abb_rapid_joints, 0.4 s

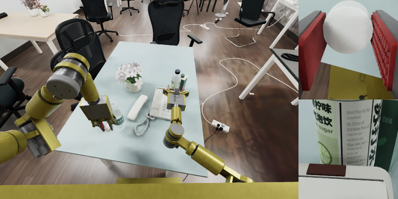R joints -86 107 -142 78 -81 -64 -100, 645 -171 120, 96 -16 -22, -17 -99 0, 82. L joints -134 -92 150 -115 -49 130 -96, 358 194 136, 1 0 -100, 14 -99 0, 30. Torso joints 187. Base. Head 0 50. Camera 63 2 685, 65 -1 -76, -1 -100 0
T_ROB_R: MoveAbsJ [-86.4,106.6,-142.1,78.3,-81.4,-64.5,-100.1], vmax, fine, tool0;
T_ROB_R: g_MoveTo 82.4;
T_ROB_L: MoveAbsJ [-133.6,-92.0,149.9,-115.2,-49.0,130.1,-96.3], vmax, fine, tool0;
T_ROB_L: g_MoveTo 30.1;
Set_torso [186.9];
Set_base [0.0,0.0,0.0];
Set_head [0.0,50.0];

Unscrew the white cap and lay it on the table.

T_ROB_R: g_MoveTo 83.0;
T_ROB_L: MoveAbsJ [-128.8,-91.0,151.7,-117.5,-45.1,129.6,-100.3], vmax, fine, tool0;
T_ROB_L: g_MoveTo 0.0;
